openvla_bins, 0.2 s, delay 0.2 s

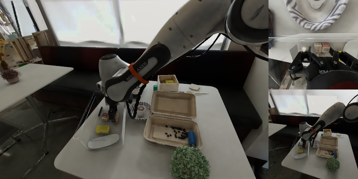R -111 147 690, -2 81 59, -1 59 -81, 76. Camera 518, -7 -83 -56

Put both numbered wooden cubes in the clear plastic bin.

128 126 127 128 128 128 221
